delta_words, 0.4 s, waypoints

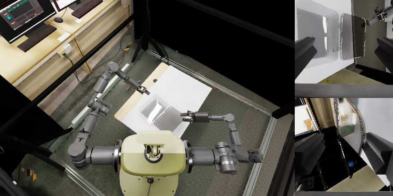R 302 1231 457, -88 44 17, 36 87 -34, 54. L 7 1103 601, 71 65 -27, 49 -73 -47, 78. Camera 1387, 1 89 46, 100 -1 0

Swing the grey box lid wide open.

R right 2 down 20 near 3 tipaway 1 tipleft 2 open 2 L right 2 down 3 near 1 tipaway 0
